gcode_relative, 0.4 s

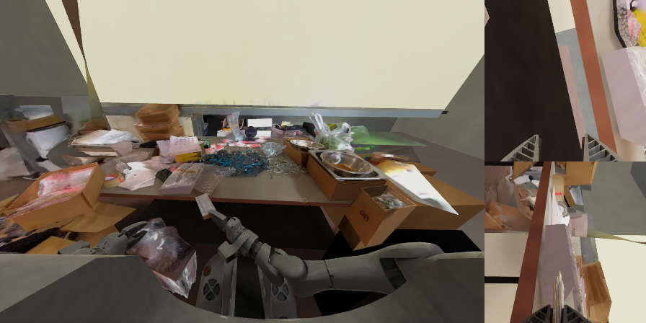R 183 168 40, 63 78 0, 0 0 100, 6. L 106 431 39, 87 -4 -49, 47 -22 86, 31. Base. Camera -236 23 564, 86 0 -51, 0 -100 0

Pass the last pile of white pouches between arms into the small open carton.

T1 G91 G1 X5.9 Y40.7 Z0.9 A0.0 B-0.2 C3.4 S2.9
T2 G91 G1 X17.8 Y-38.4 Z2.8 A-5.4 B-9.7 C-4.2 S33.5
